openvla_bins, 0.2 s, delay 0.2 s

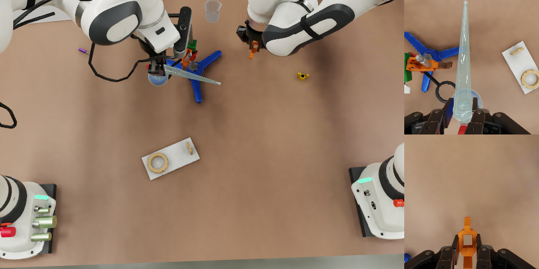R 183 -301 1185, 8 20 98, 92 36 -15, 26. L -110 -183 944, 4 36 93, -10 93 -36, 31. Camera 1067, -2 -34 -94

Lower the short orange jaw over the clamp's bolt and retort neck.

128 128 128 128 128 128 1 129 121 131 129 131 135 2
